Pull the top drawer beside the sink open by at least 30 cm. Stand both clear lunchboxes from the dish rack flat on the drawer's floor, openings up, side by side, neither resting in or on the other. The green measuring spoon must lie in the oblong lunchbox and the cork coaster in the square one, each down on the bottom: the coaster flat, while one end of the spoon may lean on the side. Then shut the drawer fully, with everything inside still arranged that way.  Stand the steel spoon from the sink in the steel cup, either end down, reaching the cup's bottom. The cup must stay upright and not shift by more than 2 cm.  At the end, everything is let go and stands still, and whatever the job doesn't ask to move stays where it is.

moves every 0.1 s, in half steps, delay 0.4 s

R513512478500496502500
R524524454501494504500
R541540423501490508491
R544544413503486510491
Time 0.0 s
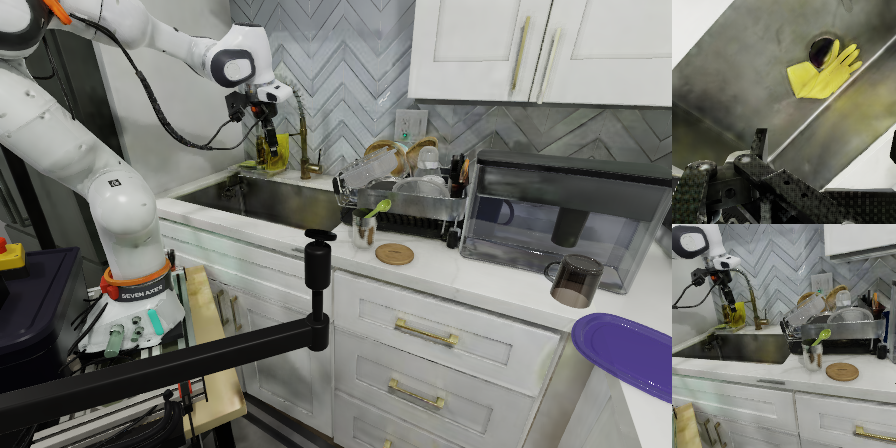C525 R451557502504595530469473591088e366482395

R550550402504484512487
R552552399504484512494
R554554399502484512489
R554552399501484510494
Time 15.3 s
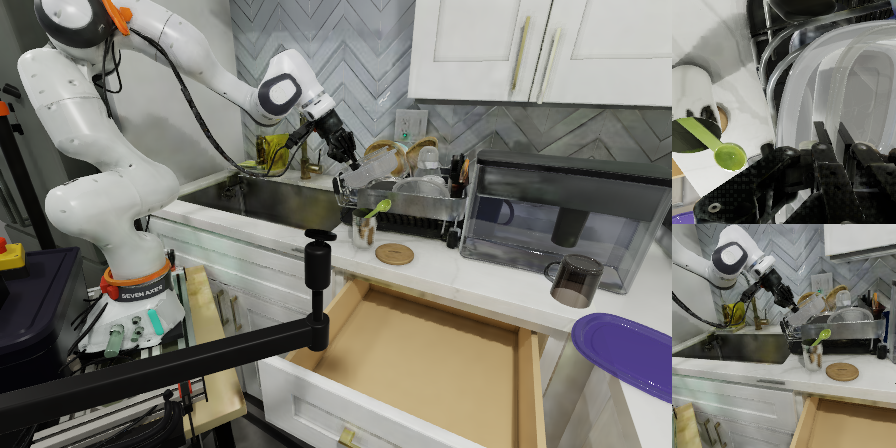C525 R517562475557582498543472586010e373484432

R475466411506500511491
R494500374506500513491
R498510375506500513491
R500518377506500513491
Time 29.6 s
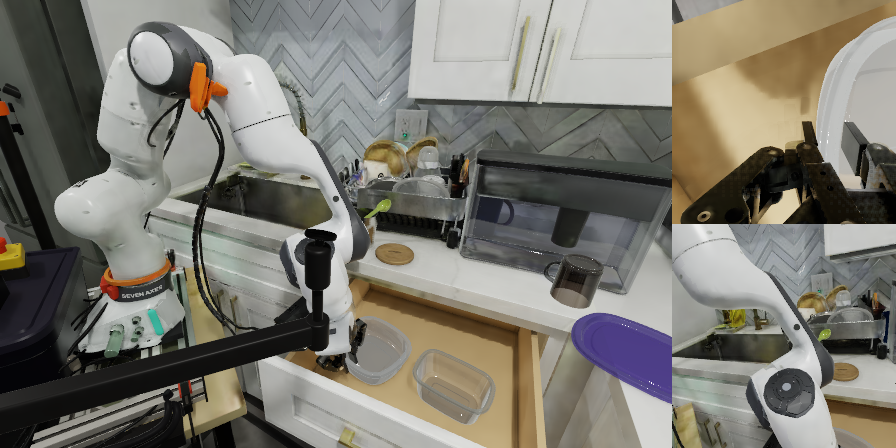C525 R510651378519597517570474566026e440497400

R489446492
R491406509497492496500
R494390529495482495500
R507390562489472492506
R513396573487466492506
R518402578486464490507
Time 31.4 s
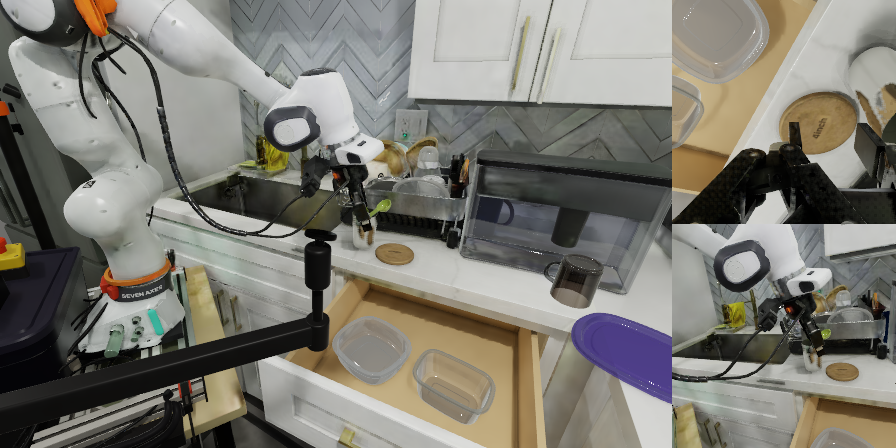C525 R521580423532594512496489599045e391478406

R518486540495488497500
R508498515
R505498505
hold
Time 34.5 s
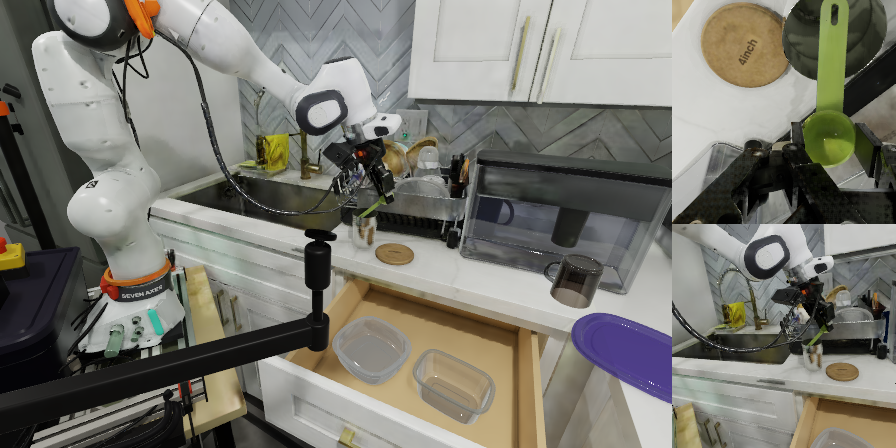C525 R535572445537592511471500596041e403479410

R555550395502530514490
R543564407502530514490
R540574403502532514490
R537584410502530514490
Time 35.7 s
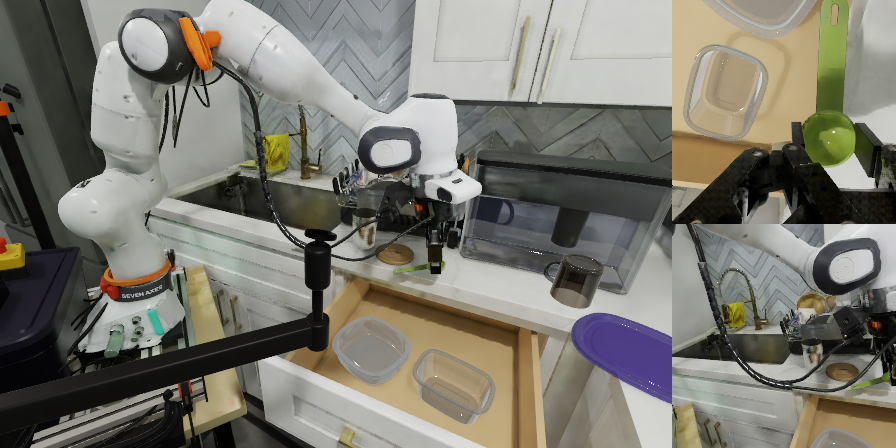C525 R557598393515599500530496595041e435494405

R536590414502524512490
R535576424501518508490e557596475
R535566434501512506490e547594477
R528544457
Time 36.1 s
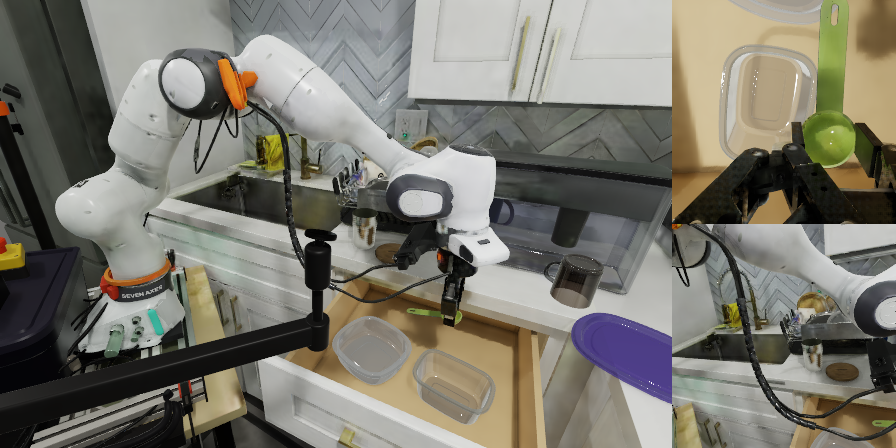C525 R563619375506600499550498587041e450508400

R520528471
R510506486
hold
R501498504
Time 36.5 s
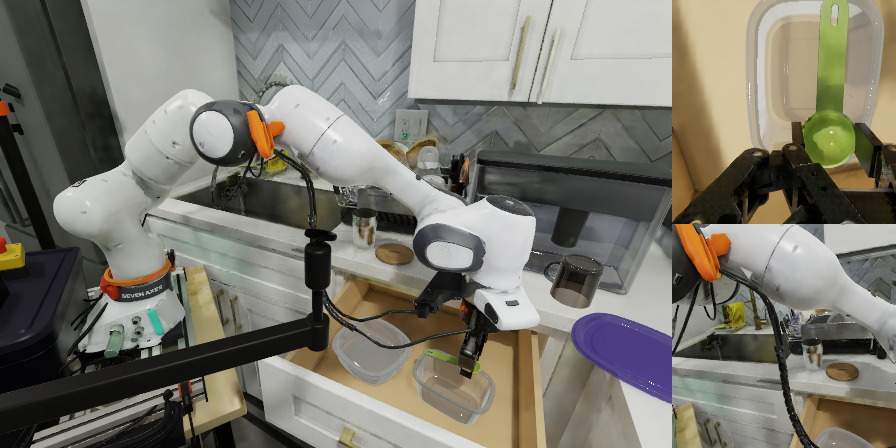C525 R569635360501600500560500580041e461526394

hold
hold
hold
hold
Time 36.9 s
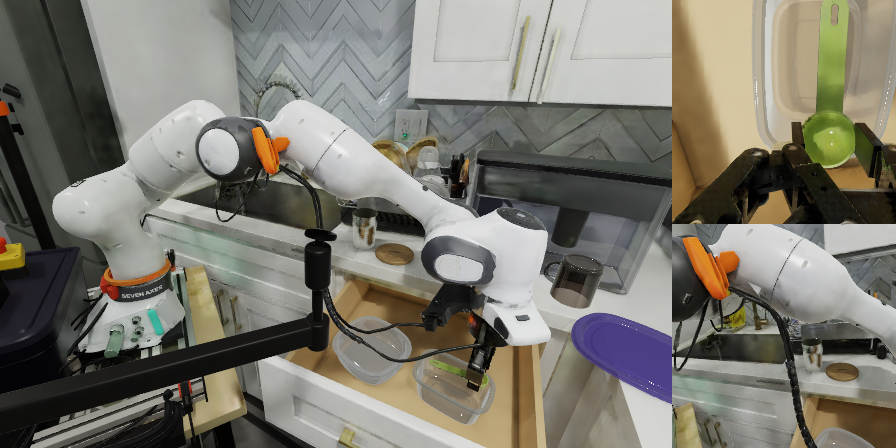C525 R571637357500600500560500580041e463531392

R498522500
R498546500
R502568498
R506568497
R506550499
R504538499
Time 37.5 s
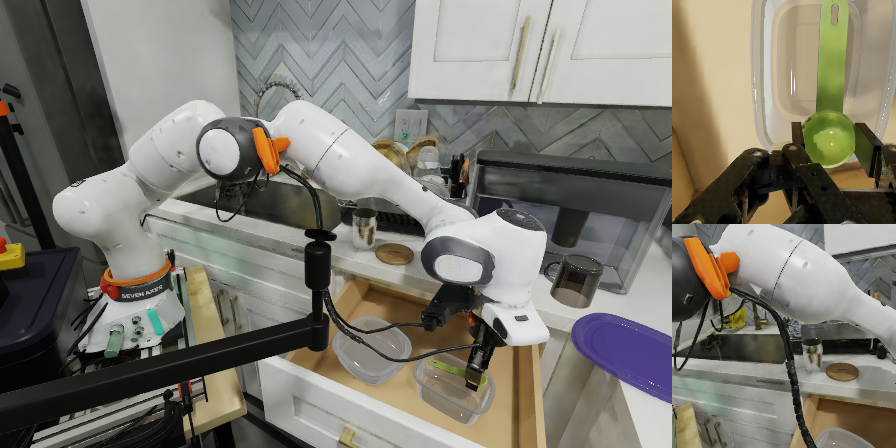C525 R571639358500600500560500580041e463532392

R502520502500498500514
R502508502500498500510
R504498501500500498510
hold
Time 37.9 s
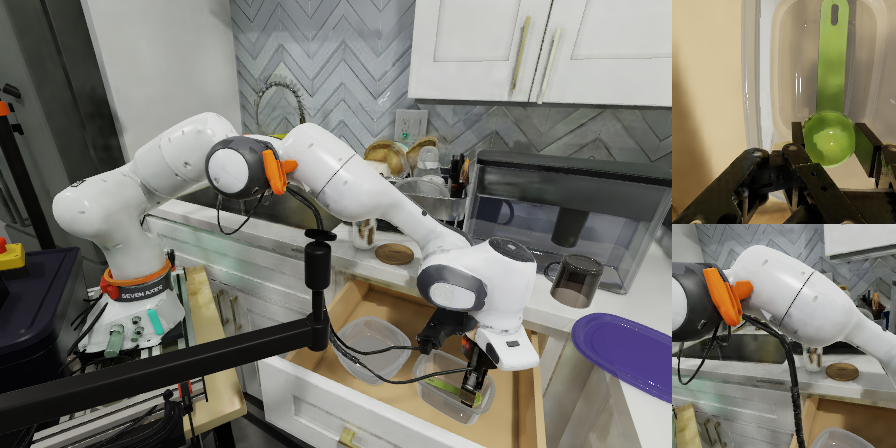C525 R571651357500600500560500580041e465539392

hold
hold
hold
hold
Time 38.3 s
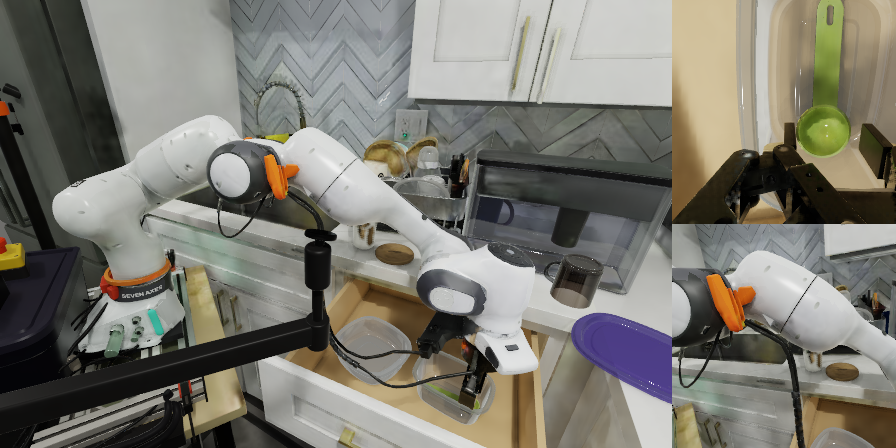C525 R571653357500600500560500580051e466540392

hold
R500472498
R500444500
R490402503
R483386507500498502500
R450394517498490502500
R419410530498484502500
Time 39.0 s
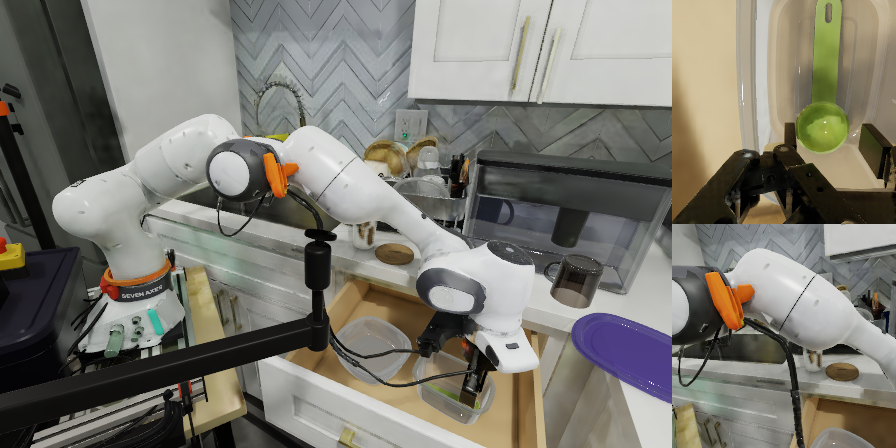C525 R571650357501600500560500580051e465538392

R398424537498482502500
R398422537498482500500
R399426539498482500500
R398434547498480500500
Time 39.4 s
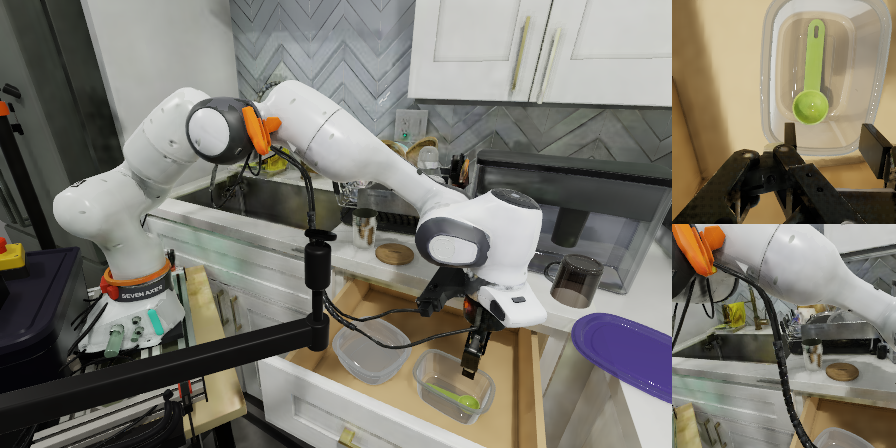C525 R566628360500600500556500583051e458521394

R400446561498480500500
R403452571498480500500
R405464581498480498500
R407468584498482498500
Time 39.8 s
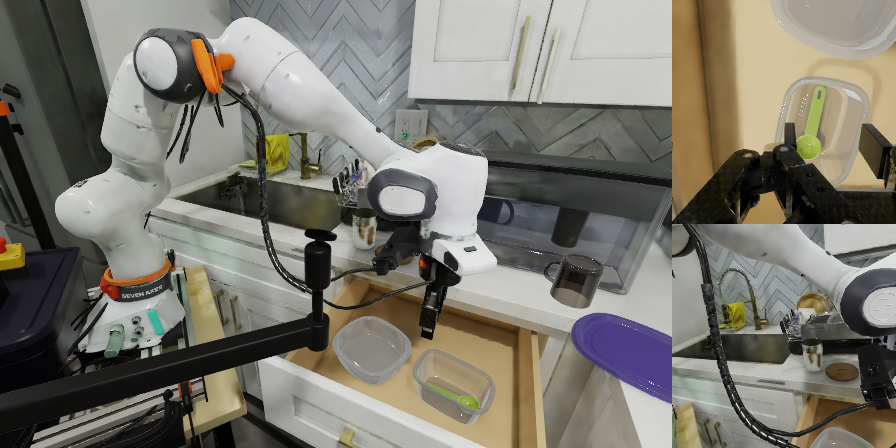C525 R545612368499600499544501590051e440498400

R410476588498482500500
R414478589498482500500
R415482595498482500500
R415484595498482500500
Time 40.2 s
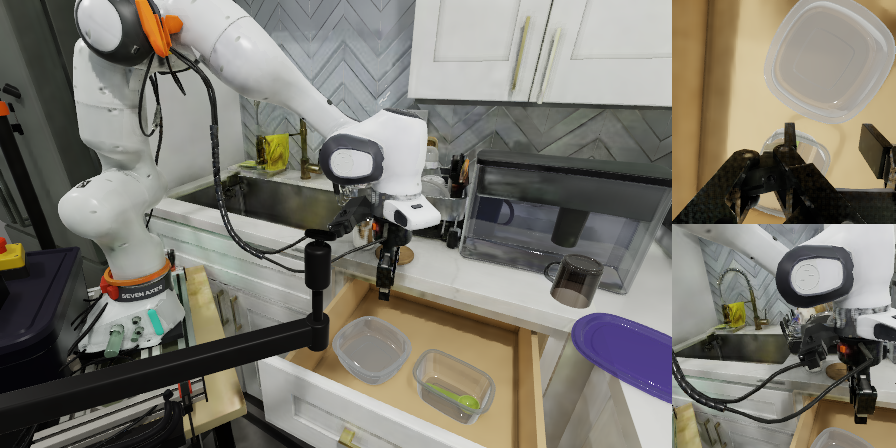C525 R526602384499600497529503596051e420485404

R417488597498482500500
R419490599498482500500
R422492600498482500500
R422494602500482502500
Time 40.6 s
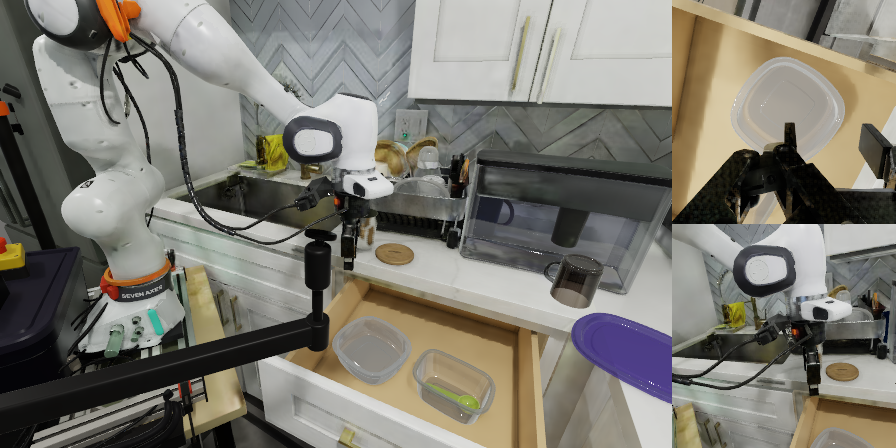C525 R508597404500600496515504599051e401479406

R422494602500484502500
R422496604500484502500
R423496606498482500500
R425496606500482502500
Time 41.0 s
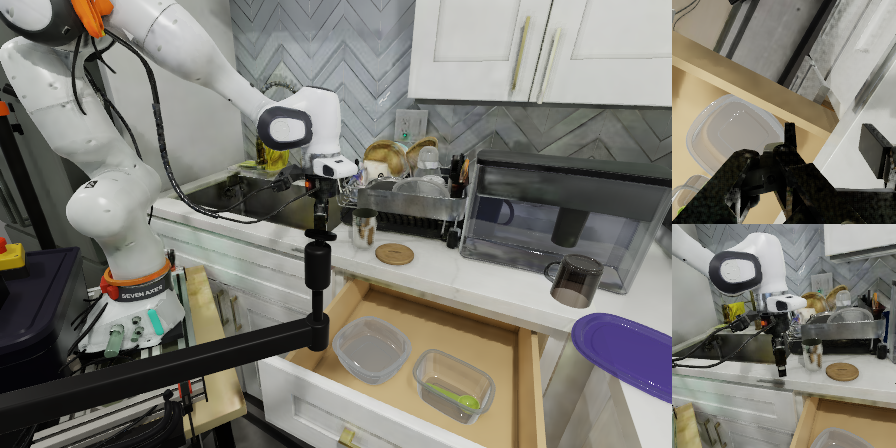C525 R491595425500600494500506600051e386478406

R424496604500484502500
R424496604500484502500
R422498604500482500500
R423500606500482502500
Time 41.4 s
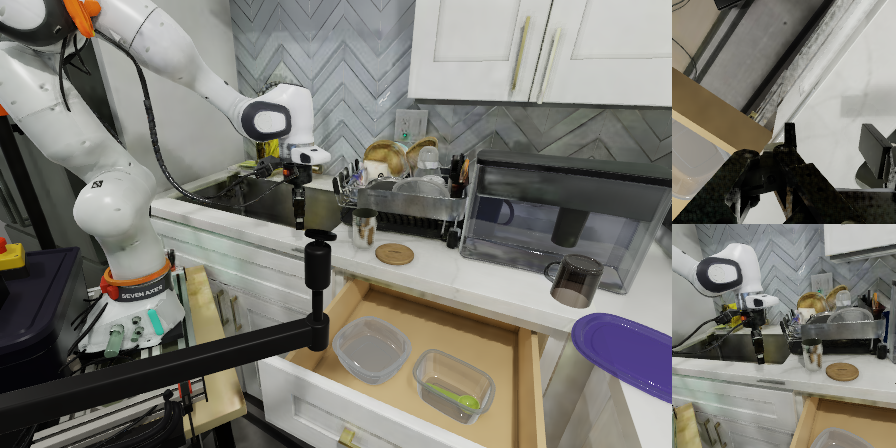C525 R475595447501600493486507599051e377479406

R424502604498482502500
R425506606498482502500
R425512606498482502505
R425516606501482504505
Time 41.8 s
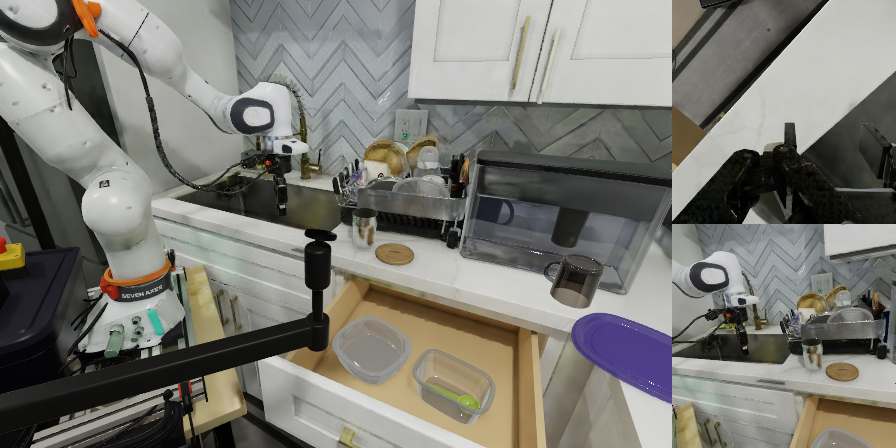C525 R459594469502600492473508596051e374479406

R424522604499482504500
R424526604498482502500
R424534602498480500500
R425540598500480502500
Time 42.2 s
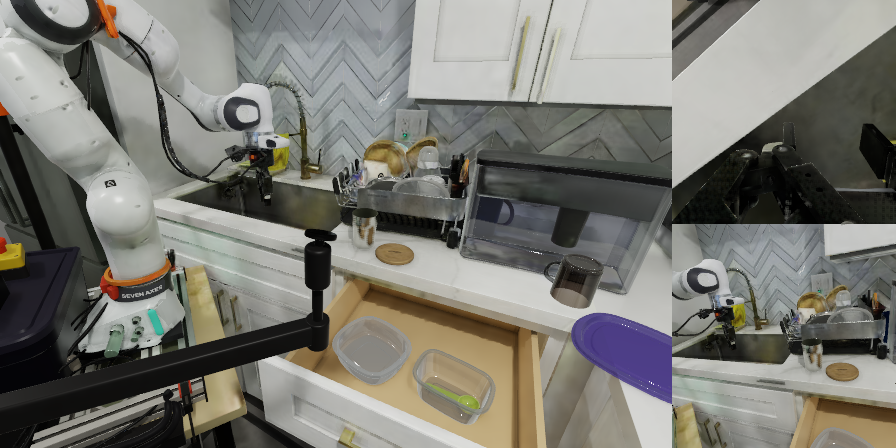C525 R443596490502600491459509591054e377479409

R428558591498482502500
R432568587498480502500
R434586574498480500500
R442596561498482500500
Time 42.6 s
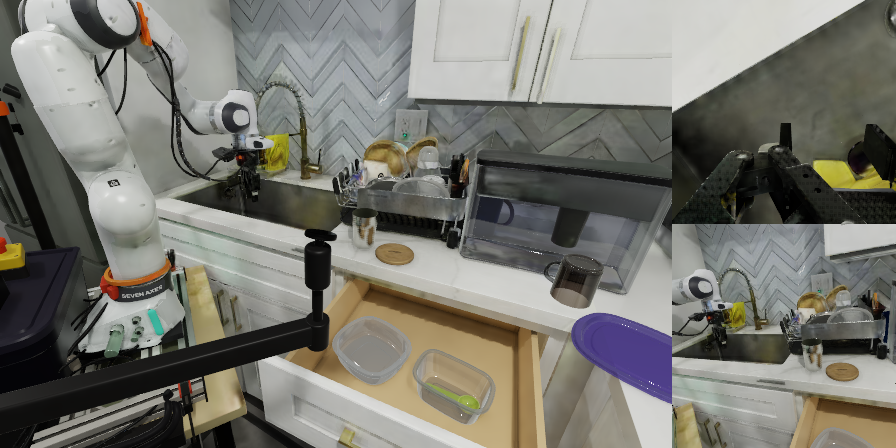C525 R426602511503600490445509583056e387479419

R449606550498482500500
R449608550498484500500
R458598543500486500500
R463586538500486500500
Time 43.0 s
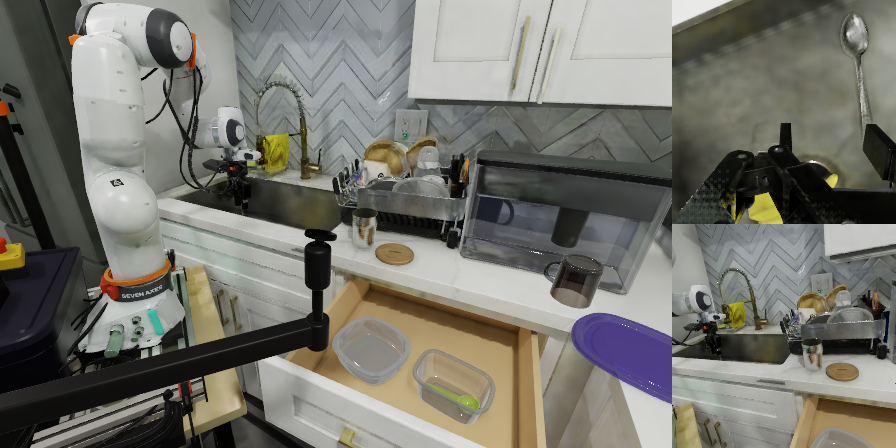C525 R411617527503599490433510573056e402485435

R478560528500492500500
R487542520498496498500
R496518511
R500506502
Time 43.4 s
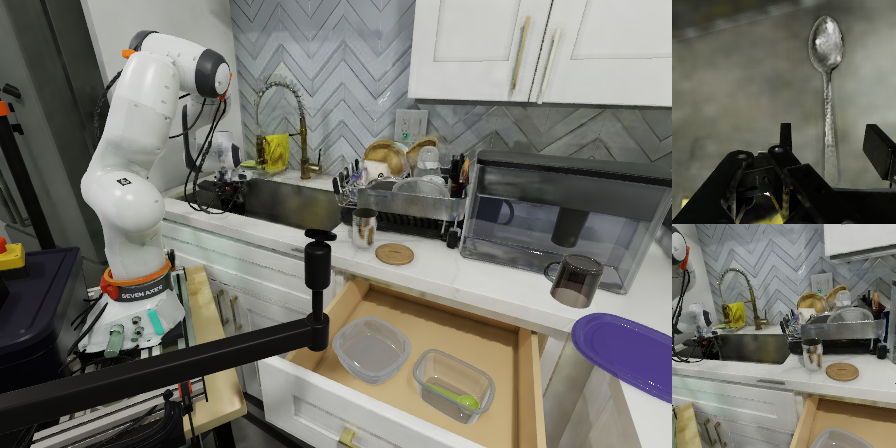C525 R400638535504599489424510564056e413497452

R504502499
R506502499
R504502499
hold
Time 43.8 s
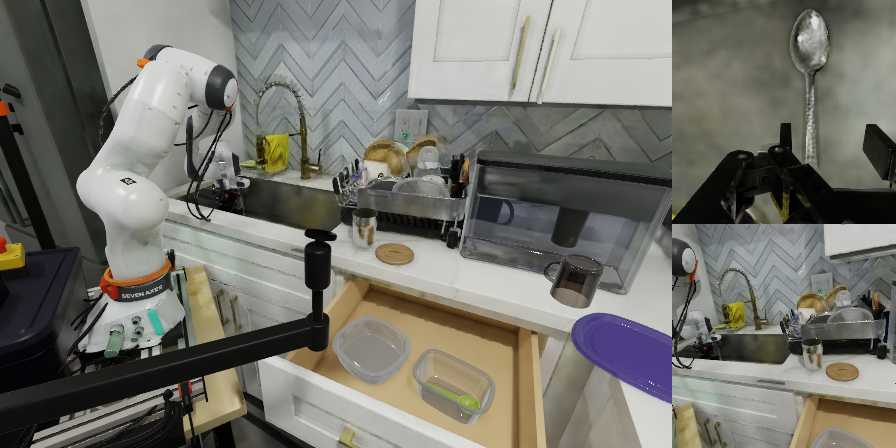C525 R397645539504599489422510561056e415503459

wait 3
R514526514503498506486
R526552526508496511486
R537582535510496513474
R537588533510494513483
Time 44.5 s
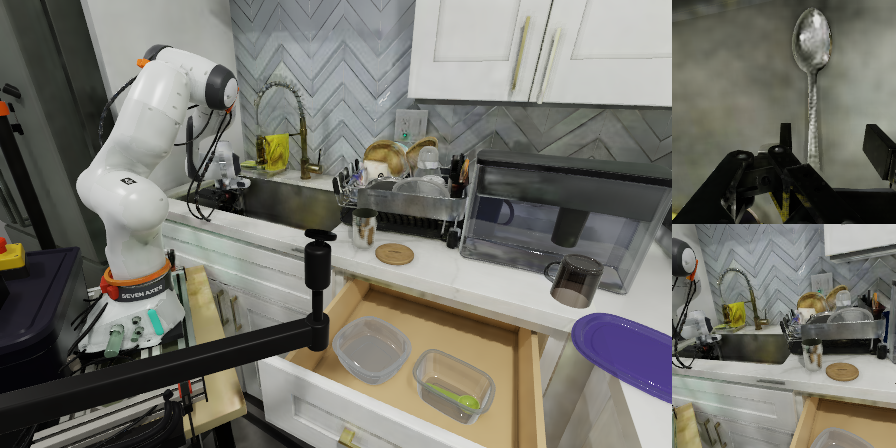C525 R397645539505599489422511562056e415504459

R518566524505496507484
R506544511502500502493
R498520502502500498493
R496512503502500500493
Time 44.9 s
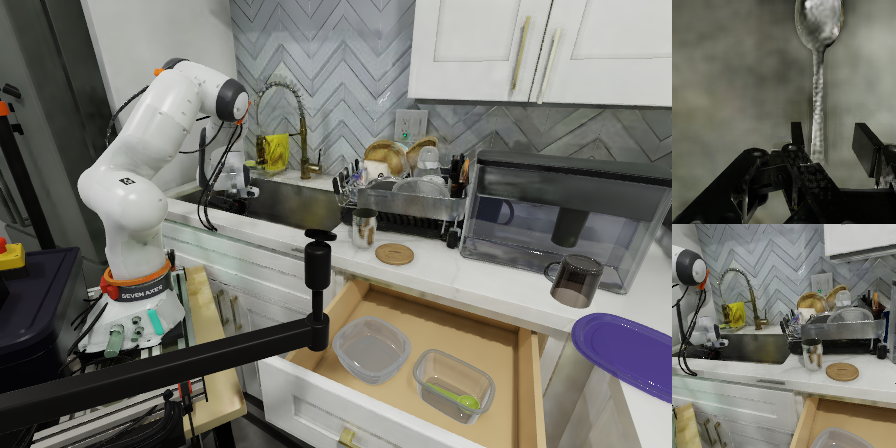C525 R403657543498600493420503560037e420511463

R500508502500500500476
R502504502500500500481
R500500502500500500484
R500498500500500500488
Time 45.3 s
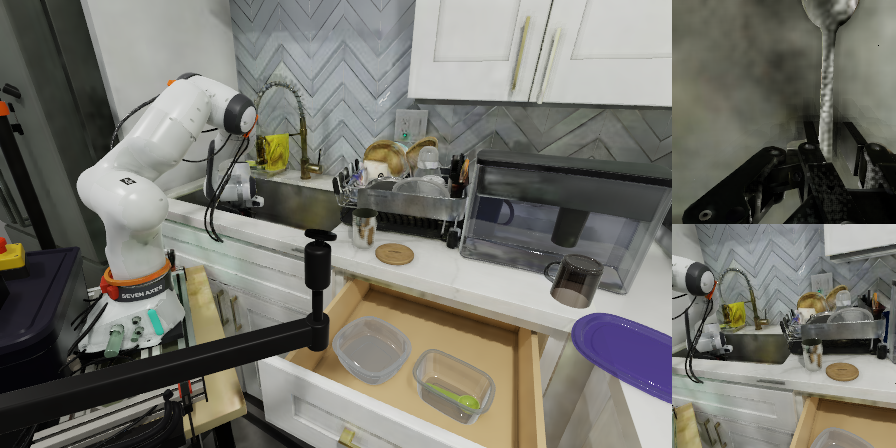C525 R404666545497600495419500559021e423518467

R500498500500500500488
R500498500500500500488
R502470502504500499490
R503442506508500497490
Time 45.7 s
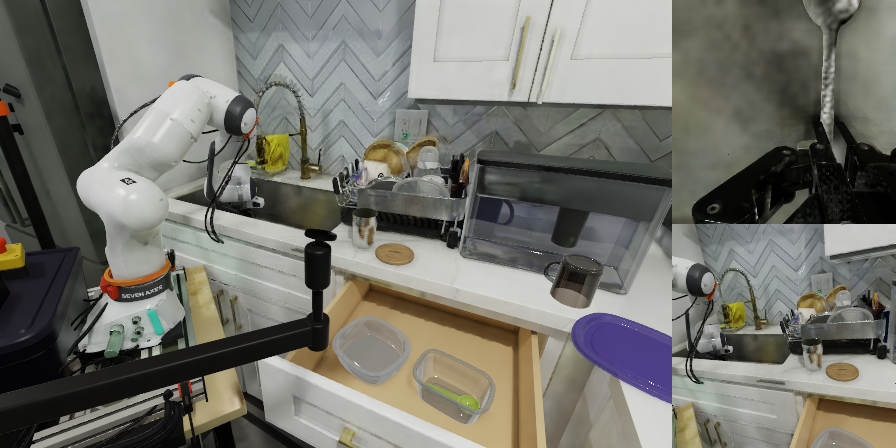C525 R405666545496600495419500559012e423518467

R516410498509500495490
R523402489507502495490
R543396476501502496490
R556392468
R562388465497500496490
R560388465497502496490
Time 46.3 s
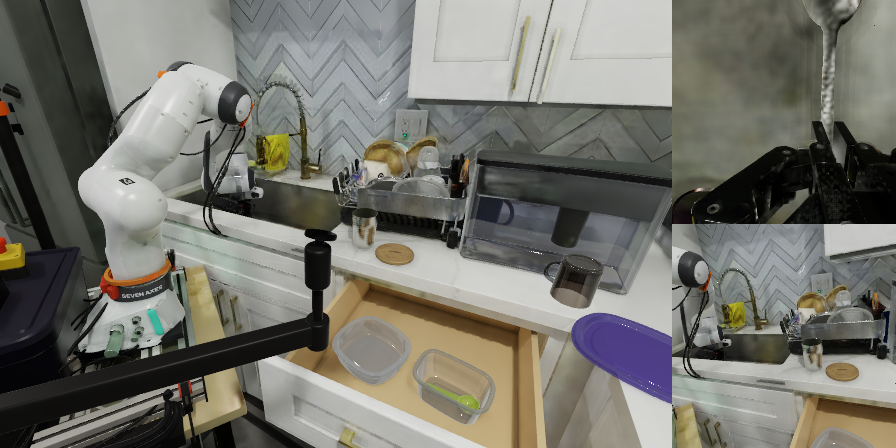C525 R407654546500600500419500559012e421510461

R555390464
R556390466496500499490
R561392463497500496490
R559392463
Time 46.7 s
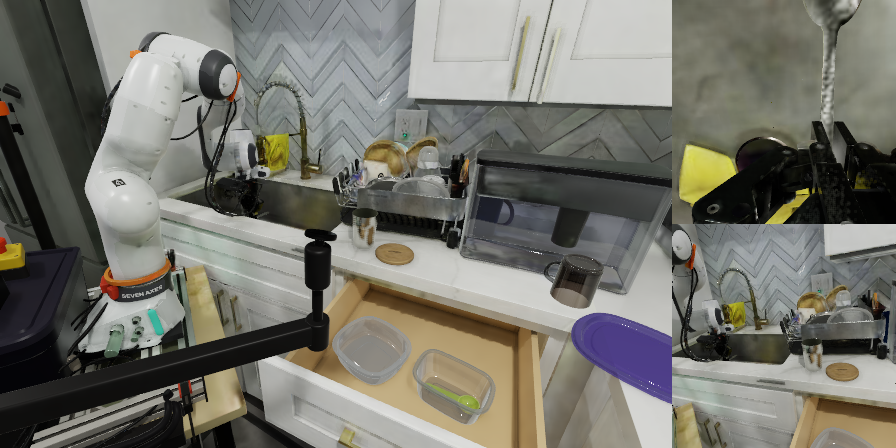C525 R419631541503600500420503560012e417495447

R559392461500500498490
R563396458500498498490
R564402454502494500490
R567404450504492501490
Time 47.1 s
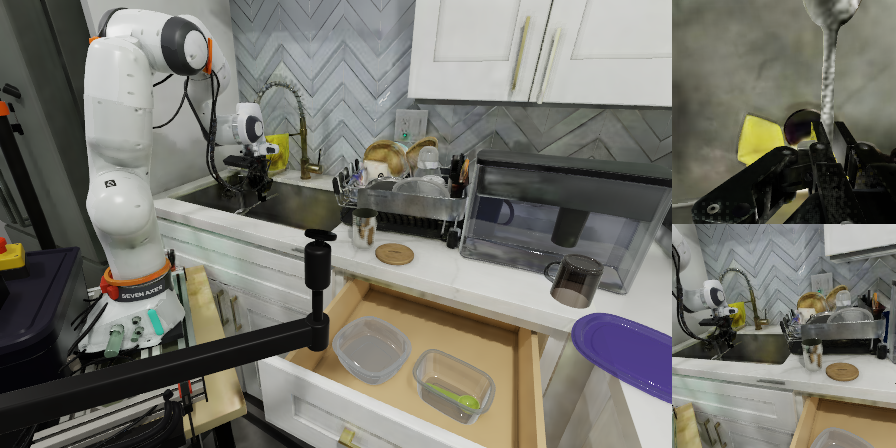C525 R432608534506600498421506561012e407485433

R571406443508492503490
R569410443510490503490
R572416437513486504490
R573422433513484504490
